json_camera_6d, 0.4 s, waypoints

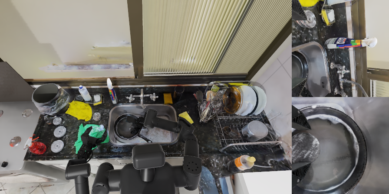R -117 275 1399, -44 40 81, 18 -84 51, 68. L -337 222 1161, 24 -61 76, 97 20 -14, 108. Camera 1408, 0 -55 -84
{"right": {"position": [-0.117, 0.275, 1.399], "rotation": [-0.879, -0.373, -0.298, 0.182, -0.839, 0.512], "gripper": 0.068}, "left": {"position": [-0.337, 0.222, 1.161], "rotation": [0.065, -0.770, -0.635, 0.969, 0.199, -0.143], "gripper": 0.108}}

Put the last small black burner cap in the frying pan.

{"right": {"position": [-0.144, 0.284, 1.414], "rotation": [-0.875, -0.379, -0.302, 0.185, -0.837, 0.515], "gripper": 0.048}, "left": {"position": [-0.337, 0.222, 1.161], "rotation": [0.065, -0.770, -0.635, 0.969, 0.199, -0.143], "gripper": 0.108}}
